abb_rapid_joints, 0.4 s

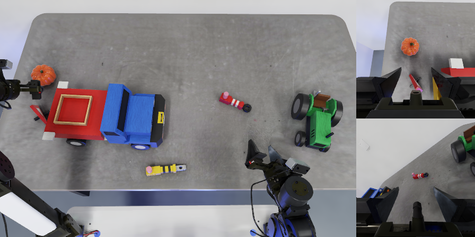R joints 7 1 0 -12 -4 38, 235 -260 117, 95 17 -27, -3 -80 -59, 88. L joints 28 110 88 -37 20 25, 443 478 111, 54 -7 -84, -5 -100 5, 79. Camera 9 -5 835, 41 -1 -91, -1 -100 1
T_ROB_R: MoveAbsJ [6.5,1.1,0.4,-12.2,-3.9,37.9], vmax, fine, tool0;
T_ROB_R: g_MoveTo 88.2;
T_ROB_L: MoveAbsJ [28.3,110.3,87.6,-37.3,19.6,25.1], vmax, fine, tool0;
T_ROB_L: g_MoveTo 78.8;

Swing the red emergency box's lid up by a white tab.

T_ROB_L: MoveAbsJ [31.8,98.3,74.3,-33.9,25.3,26.4], vmax, fine, tool0;
T_ROB_L: g_MoveTo 73.5;
